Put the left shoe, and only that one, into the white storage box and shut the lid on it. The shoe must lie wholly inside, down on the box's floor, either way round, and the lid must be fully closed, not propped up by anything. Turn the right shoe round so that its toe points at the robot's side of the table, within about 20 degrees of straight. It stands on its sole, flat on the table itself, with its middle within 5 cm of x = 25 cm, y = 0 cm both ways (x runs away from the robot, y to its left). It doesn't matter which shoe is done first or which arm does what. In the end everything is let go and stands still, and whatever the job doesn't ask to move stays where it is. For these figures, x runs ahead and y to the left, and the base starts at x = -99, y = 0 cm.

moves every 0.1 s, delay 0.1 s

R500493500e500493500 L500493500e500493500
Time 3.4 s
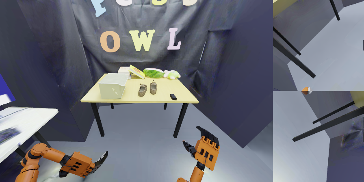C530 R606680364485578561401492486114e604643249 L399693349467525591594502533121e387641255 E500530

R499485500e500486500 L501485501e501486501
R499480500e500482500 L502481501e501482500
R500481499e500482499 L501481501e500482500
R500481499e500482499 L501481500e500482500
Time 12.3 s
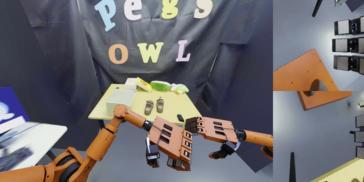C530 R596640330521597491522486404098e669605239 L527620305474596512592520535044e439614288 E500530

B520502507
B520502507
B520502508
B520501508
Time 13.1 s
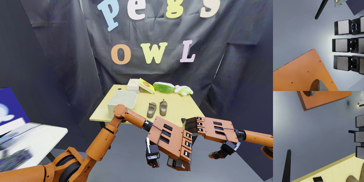C530 R596640330521597491522486404098e669605239 L527620305474596512592520535044e439614288 E500530

B520502508
B520502508
B520501508
B520501508
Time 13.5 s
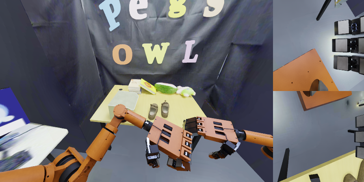C530 R596640330521597491522486404098e669605239 L527620305474596512592520535044e439614288 E500530

B519501508
B519502507
B519502507
B519502508
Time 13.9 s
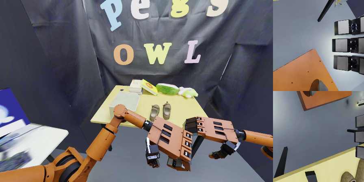C530 R596640330521597491522486404098e669605239 L527620305474596512592520535044e439614288 E500530

B520502508
B520501508
B520501508
B520501508
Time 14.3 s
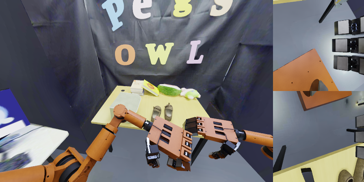C530 R596640330521597491522486404098e669605239 L527620305474596512592520535044e439614288 E500530

B519502508
B519502508
B519502508
B519501508
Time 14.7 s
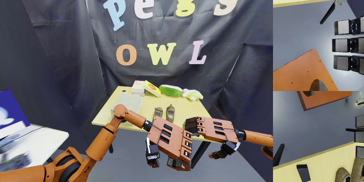C530 R596640330521597491522486404098e669605239 L527620305474596512592520535044e439614288 E500530

B520501508
B520501508
B520502508
B520502508
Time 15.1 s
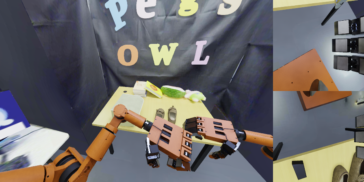C530 R596640330521597491522486404098e669605239 L527620305474596512592520535044e439614288 E500530

B520502508
B520501507
B519501508
B519501508
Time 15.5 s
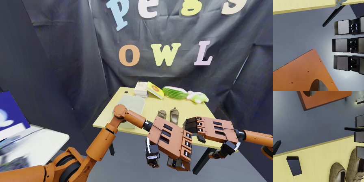C530 R596640330521597491522486404098e669605239 L527620305474596512592520535044e439614288 E500530

B519502508
B519502508
B520502508
B520501508
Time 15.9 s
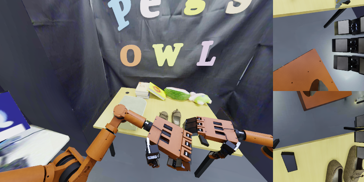C530 R596640330521597491522486404098e669605239 L527620305474596512592520535044e439614288 E500530

B520501507
B520501507
B519501508
B519502508
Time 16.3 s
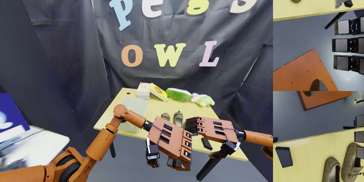C530 R596640330521597491522486404098e669605239 L527620305474596512592520535044e439614288 E500530

B519502508
B520502508
B520501508
B520501508
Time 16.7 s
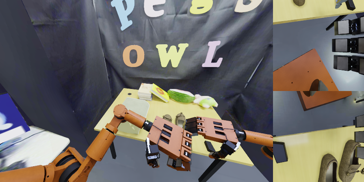C530 R596640330521597491522486404098e669605239 L527620305474596512592520535044e439614288 E500530

B520501508
B520502508
B520502508
B520502508
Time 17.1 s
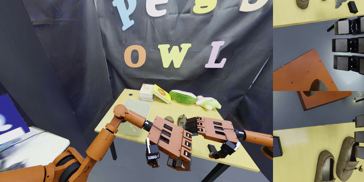C530 R596640330521597491522486404098e669605239 L527620305474596512592520535044e439614288 E500530

B519501508
B519501508
B519501508
B519501507
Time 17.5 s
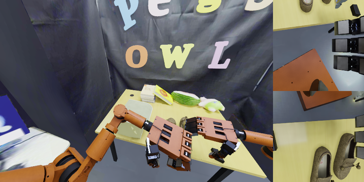C530 R596640330521597491522486404098e669605239 L527620305474596512592520535044e439614288 E500530

B520502507
B520502508
B520502508
B520501508
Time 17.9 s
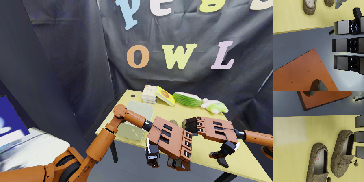C530 R596640330521597491522486404098e669605239 L527620305474596512592520535044e439614288 E500530

B520501508
B519501508
B519501508
B519502508
